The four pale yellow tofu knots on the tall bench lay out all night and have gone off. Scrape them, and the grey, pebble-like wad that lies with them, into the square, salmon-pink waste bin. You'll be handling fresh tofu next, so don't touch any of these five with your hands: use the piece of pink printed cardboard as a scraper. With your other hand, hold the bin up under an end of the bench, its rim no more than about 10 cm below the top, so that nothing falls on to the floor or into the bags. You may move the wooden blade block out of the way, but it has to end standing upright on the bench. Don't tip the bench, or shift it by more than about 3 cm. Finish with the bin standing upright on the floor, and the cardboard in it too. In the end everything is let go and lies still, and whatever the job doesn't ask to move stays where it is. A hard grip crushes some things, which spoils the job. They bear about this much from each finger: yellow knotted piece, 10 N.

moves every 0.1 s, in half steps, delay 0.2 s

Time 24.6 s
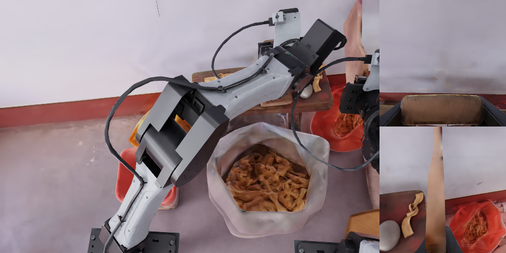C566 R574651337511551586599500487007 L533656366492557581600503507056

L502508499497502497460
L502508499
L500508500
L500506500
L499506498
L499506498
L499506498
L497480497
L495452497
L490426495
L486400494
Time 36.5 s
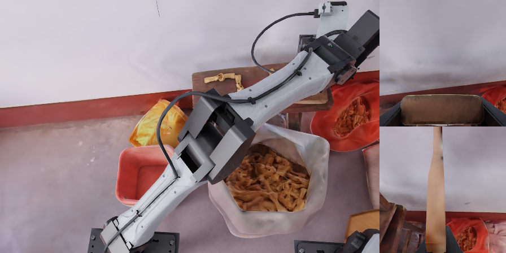C566 R600632339490548587600503509007 L557654366506560580600500493056

R504492501 L485530504502494506537
R504494501 L485526504502494506537
R504496499 L484528503500494506531
L480538497497494511500
L480512481495496512500
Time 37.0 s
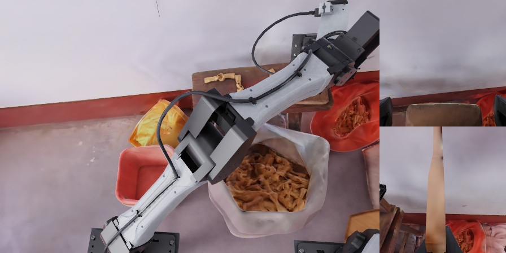C566 R601631339491546588600501509007 L558653367506557582600497494091

L482484466495496510500
L487470464494498508500
L492436457
L492408452
L491402461
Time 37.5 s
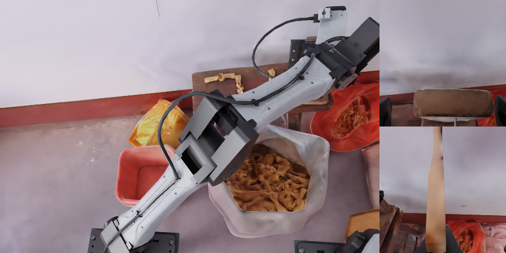C566 R601631339491546588600501509007 L556655363502559581600503496091

L470400461499500496500
L446410457496500499500
L440434459492500502500
L432458466490500501500
L423490472488500501500
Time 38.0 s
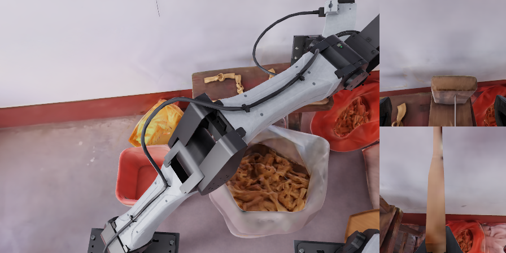C566 R602630339492546588600501509007 L552640356502559581600502496091

L409512474484500503500
L434504488487500498500
R477494498 L439494491488502493500
R453488497501502502494 L438490487489504491500
R434484494 L422498477485506492500
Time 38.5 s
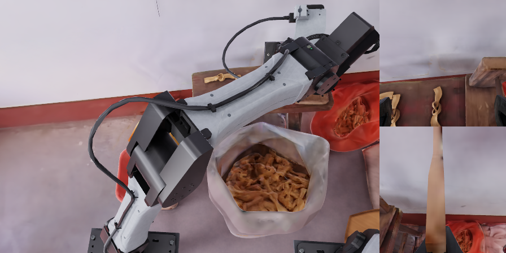C566 R602630339493546588600500508007 L537641352498564577600505498091

R438498495499502504494 L441494484488506493500
R443508496496506507494 L444492487490506493500
R444514495495508510494 L443498483488508495500
R432510495496508509494 L424508476485508498500
R447508497498508507494 L441502482487506498500
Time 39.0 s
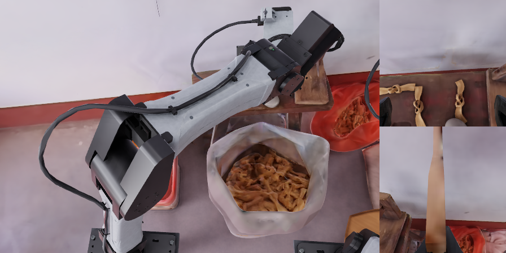C566 R591624338494544590600498508007 L522642349499569573600503499091

R447508497498508507494 L443498483488508495500
R445510497496510507494 L442502479486508496500
R428512496496510507494 L426510474482510497500
R446512495495510506494 L441504482487508498500
R448516494495510506494 L442504479487508498500
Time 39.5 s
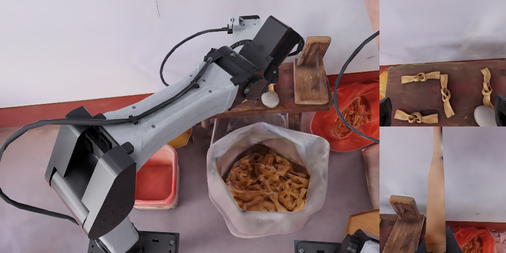C566 R577621338494542590600498508007 L507643346498573568600502500091

R444524495493512506494 L441506476487510498500
R426528495492510507494 L427514471483510499500
R443524496493508506494 L441508477487508498500
R450522494493512506494 L444506479487510498500
R446528493493514504494 L442512473485512498500
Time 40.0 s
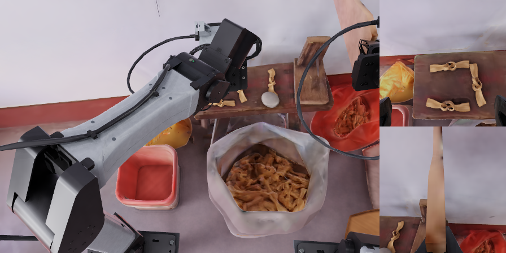C566 R561619337493541591600498508007 L491644344497577564600502502091

R427528492493512504494 L428516469480512497500
R446528493493510504494 L443510477485510498500
R455526494494514502494 L447512474485510498500
R451526496494514502494 L442520467481512499500
R430526495494512502494 L428526461479512498500
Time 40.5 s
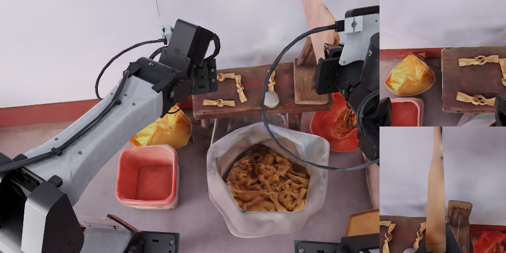C566 R548620337493541591600499508007 L478645342498580560600501502091

R448526499492512502494 L442518467483510499500
R453526503494514502493 L448522465482512497500
R450520506496516501494 L450530463480514497500
R430518504498514501494 L436538458478514496500
R447512505499512502493 L450530465480512497500
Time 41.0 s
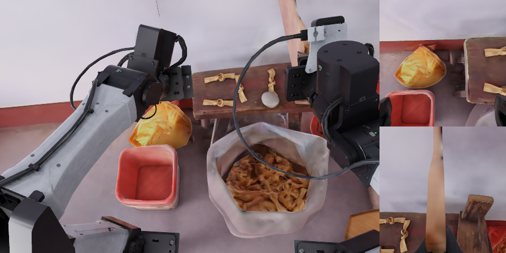C566 R535623335494544590600499507007 L464648339498584555600501502091

R462524507499514502493 L458532464482514497500
R467536509499514502493 L458536462484514494500
R457550510498512501493 L446546457482514495500
R460544507499508502493 L459534466486512496500
R478550509499510502494 L469536472488514495479
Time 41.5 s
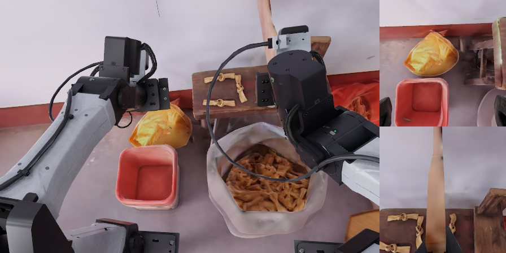C566 R523628335495546588600498506007 L449655334496589546600503503091

R490560509499510502494 L469542473490514493479
R489582505494508502493 L458554469487512491487
R492578500494506500493 L467542474490510493500
R492576500494506500493 L477548478491514492500
R492572502496506501493 L479560477490514493500
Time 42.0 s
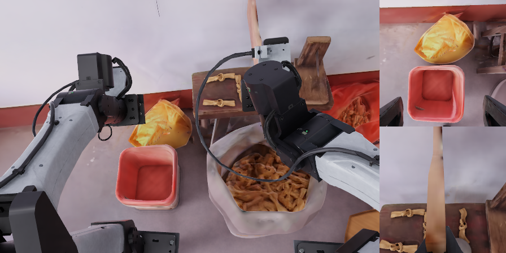C566 R520638336497549587600499504007 L437663329495592540600503504071

R490584503494506502494 L471576471487512491500
R493574498494504500494 L479560477489510491500
R495548497 L486558481493512492500
R497524497 L487560483495512491500
R497518497 L480578475491510492500
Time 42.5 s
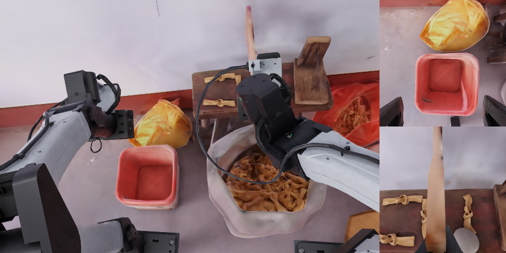C566 R519648337498552585600499503007 L430673324496594534600503502071

R498522494 L488562479491510492500
R498524494 L491560482493510492500
R500526492 L490562486497510490500
R502524493 L483578478495508489500
R503518495 L493564477495508489500
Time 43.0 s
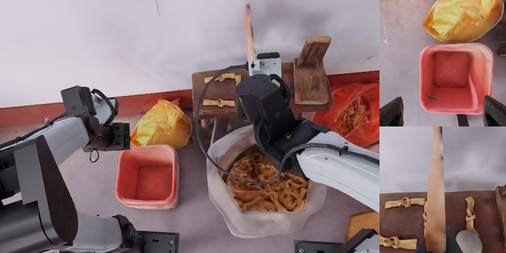C566 R518648337497551586600500503007 L424686320496596529600504502071

R504508499 L493560483495510491500
L490562486498510492500
L484578480495508491500
L493564477495508491500
L494562481497508490500
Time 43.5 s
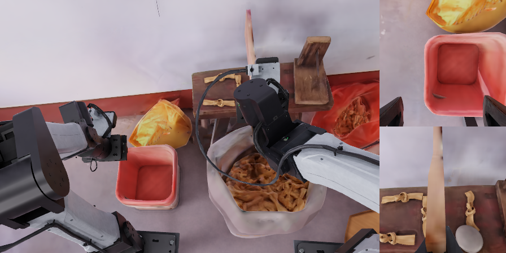C566 R518650336499552586600500502007 L418700315496597523600503502071

L489562484498508492500
L486574479495508491500
L492562481495508491500
L493548492500508492500
L492540500502508493500
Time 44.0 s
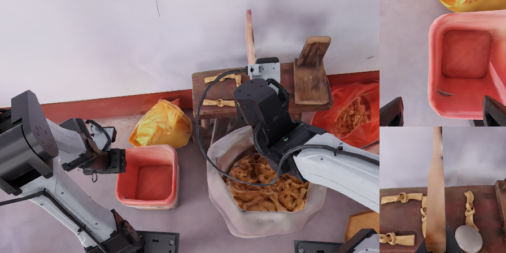C566 R518650336499552586600499502007 L414713309497598517600502502071

L491538498502506491500
L496536493499506490500
L502530493499506490500
L507526494499506490500
L510524493499506490500
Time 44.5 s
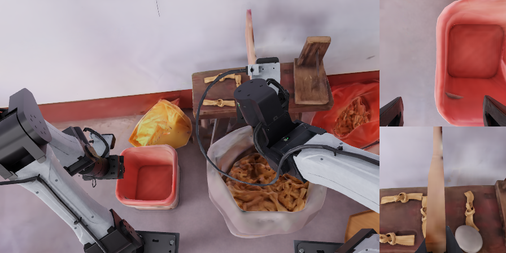C566 R518650336499552586600499502007 L410720309496598517600504501071

L510524491499506490500
L510524491497504488500
L510524491497504488500
L512520492497504488500
L516514489499504488500
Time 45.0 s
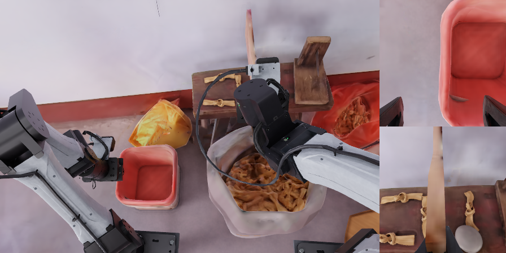C566 R518650336499552586600499502007 L408723309496599517600504500071

L518512489499504488500
L518510491499504488500
L522510489497504488500
L524510489497504488500
L522508489497504488500
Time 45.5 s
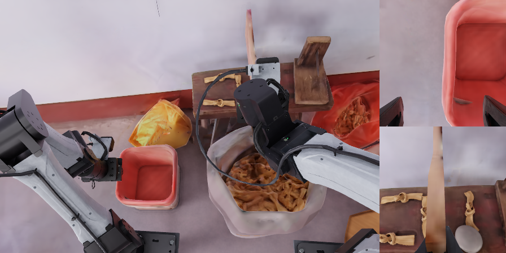C566 R518650336499552586600499502007 L408724308496598517600504500071

L517506493497502490500
L513502494498502492500
L507502496
L503500497
hold
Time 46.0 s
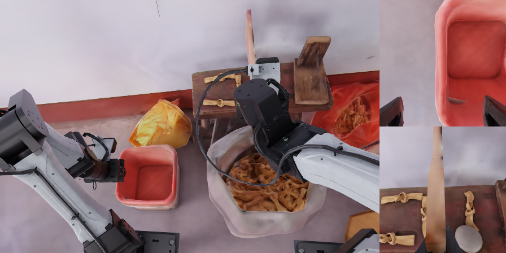C566 R518650336499552586600499502007 L410725308501599516600499498071

hold
hold
hold
L493530506
L490558509
L492562509
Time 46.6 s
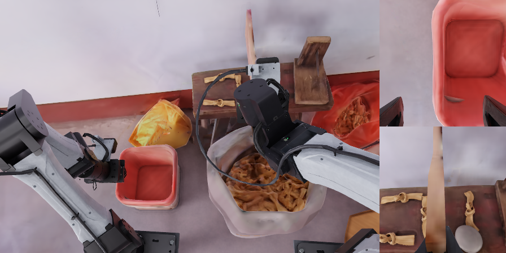C566 R518650336499552586600499502007 L410725308502599516600499498071

L489562514503502503500
L484560523508504506500
L483560528508502506500
L488552522507502504500
L492526517506500505500
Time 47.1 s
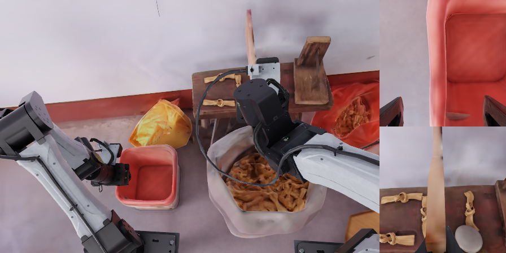C566 R518650336499552586600499502007 L410740308503599513600497498071

L494508514506500505500
L495500512506500505460
L496500509505500503460
L498502507503500503460
L501504504502500501468
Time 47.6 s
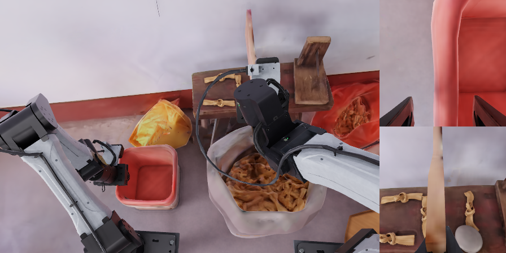C566 R518650336499552586600499502007 L409744310502599515600498497032

L502504499500500500477
L500504500
L496506499
L496506499
L496506499
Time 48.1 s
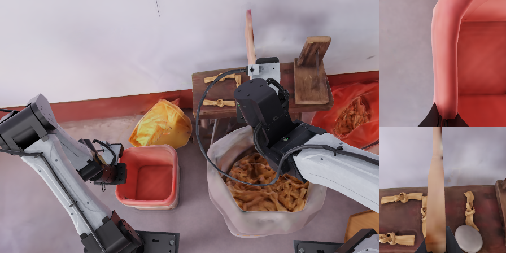C566 R518650336499552586600499502007 L409744310503599516600497498003

L496506499
L498480486495500504498
L500454471489500505498
L502442464487500504498
L498420463485500506499
L501412462487500504499
L506414469488500501499
L507410473490500501499
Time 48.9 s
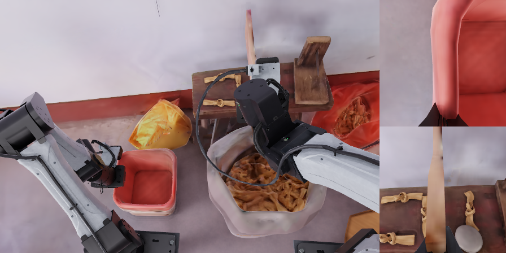C566 R518650336499552586600499502007 L409734304499600509600502498002

L510408476491498498499
L515404473491498498499
L517400478491498496499
L517400480491498496499
L520398482493496496499
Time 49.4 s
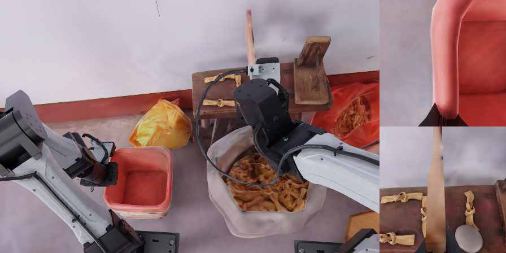C566 R518650336499552586600499502007 L408719303495600508600505498002

L523426479493496496499
L525428478492496494499
L526424476490496495499
L525408478491496496499
L517422487495496497499
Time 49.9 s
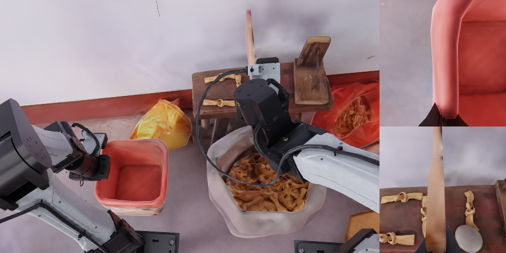C566 R518650336499552586600499502007 L409704302494600506600506498002

L515424508498494499499
L517424522500494500499
L520412534500494500499
L520426555505492503499
L518446570507490502499
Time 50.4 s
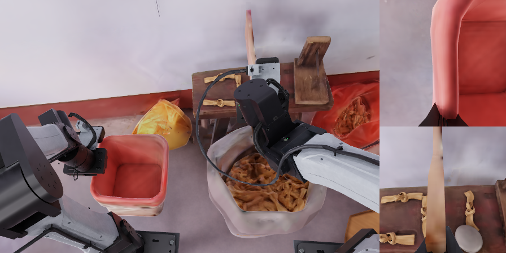C566 R518650336499552586600499502007 L411691305493600505600507497002

L521466579507490502499
R501508502 L522484581506490500499
R502518501498502501493 L520494582507490502499
R503526503 L519496586509488502499
R501518504 L511490566509490504499
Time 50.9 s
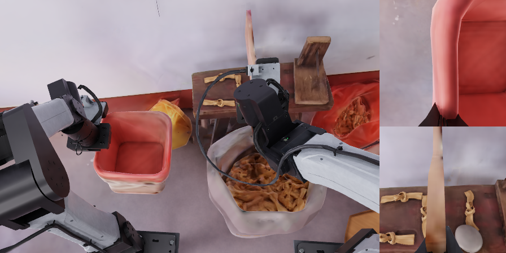C566 R518652336499553585600499502007 L415687320491599508600510497002

R500512508503502503493 L511488572511490503499
R501510510504504505493 L512486578514490504499
R501512512504504505493 L517490593514492504499
R503518510502504506493 L537488591514492504499
R503520510502504506493 L550484587516492504499
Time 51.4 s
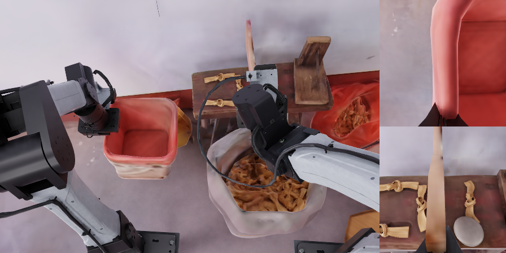C566 R519658336500555583600497502007 L418690333489599509599511499002

R501512510502504508493 L544480566513492502499
R501510510504504507493 L547478549511490501499
R499506511504504507493 L544478537511490501499
R501506510504504507493 L542478529508490500499
R501502510504504507493 L530478525508492500499
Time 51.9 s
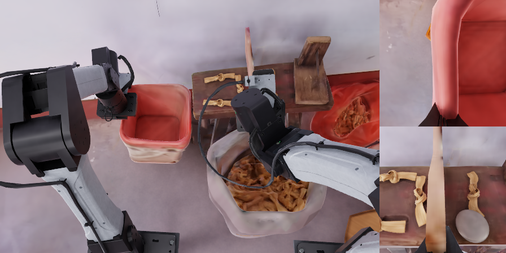C566 R519663335500557582600496502007 L428692343488598512599513499002

R501500510504504507493 L528476525508492500499
R501498510504504507493 L524476524508492500499
R503500510504504505493 L522474525508492500499
R503502510504504505493 L524474524508494500499
R505502509504502505493 L521474523508494500499
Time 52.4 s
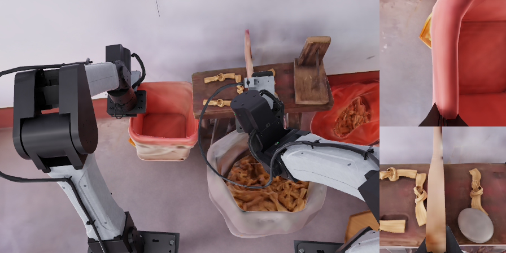C566 R518664336500557582600497502007 L434692344487598512599513500002

R504504507 L519476522506494500499
R506504507 L519476522506494500499
R506506507501504504493 L517476522508494500499
R506504507 L512474519508496500499
R506504507 L506474519508496500499
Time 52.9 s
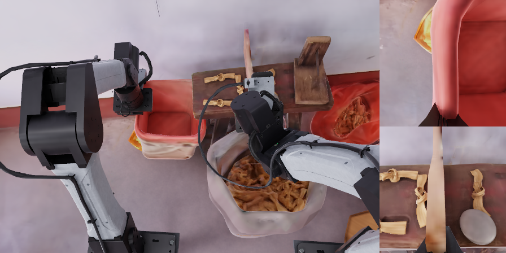C566 R518665336499556583600498502007 L438692345487598512599513501002

R507504504 L504474520508496500499
R507504504 L502474520508496500499
R507504504 L502474520508496500499
R507504502 L502474520508496500499
R504502501 L503476518508496500499
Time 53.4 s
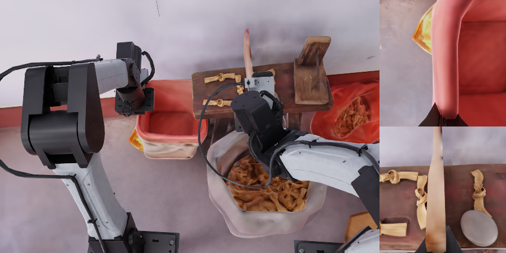C566 R518665337499556583600499501007 L439692345487598512599513501002

R504502501 L502480514506496500499
R504502499 L502484508
R504502499 L502486506
R504502499 L499488504
R504502499 L499488504
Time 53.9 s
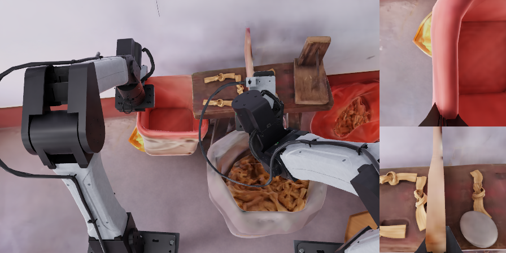C566 R518665337499556583600500501007 L439691347487598513599513503002

R504502499 L499488504
R504502499 L499490504
L499496504
hold
hold
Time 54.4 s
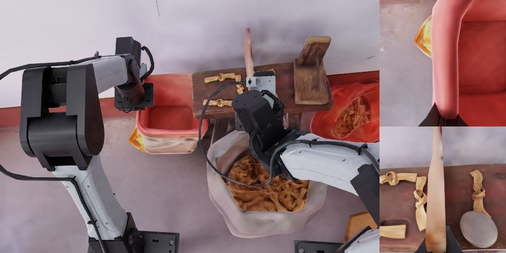C566 R518665337499556583600500501007 L439689347487598514599513504002

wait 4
R487502498498502499494
R472504498
R458504498497504497494
R449506498497506497494
R437504498
R426504497
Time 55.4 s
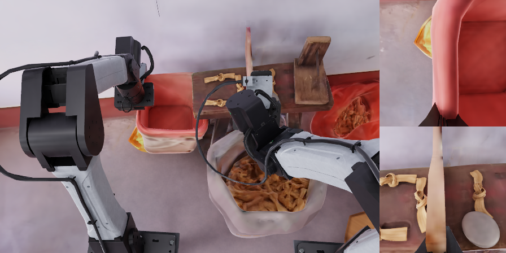C566 R516665338506556583600497495007 L439689347487598515599513504002

R417504495495496506494
R407502494496492507494
R396502493495488512494
R385502492496486516494
R379502492497484520494
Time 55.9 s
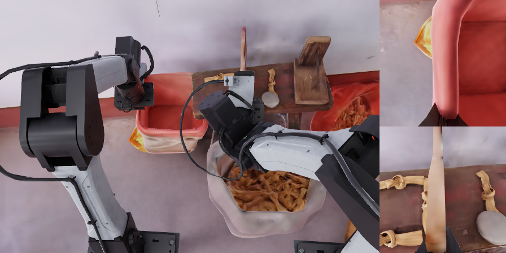C566 R509665338515555582599490489007 L439689348487598515599513504002

R374502491498484521494
R374502489496484522494
R372502489497484524494
R369502488495484524494
R373504487496486522494
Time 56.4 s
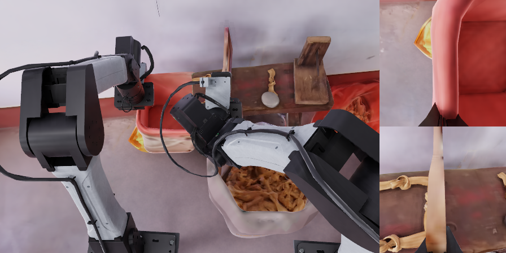C566 R497665339515554583599489490007 L439689348487598515599513504002

R375504486496486522494
R379504485495486520494
R402504485495486520494
R421504486495486520494
R439504484495488520494
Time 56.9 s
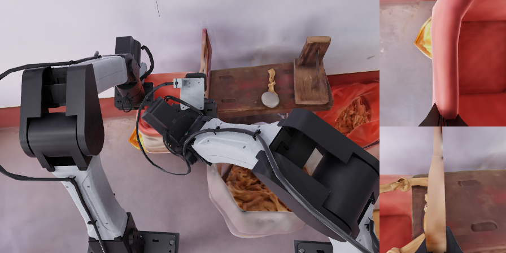C566 R484665340513554583599490491007 L439689348487598515599513504002

R441504484495488518494
R447476482497486518494
R450448479501486516494
R479424479504486515494
R510402483508488512493
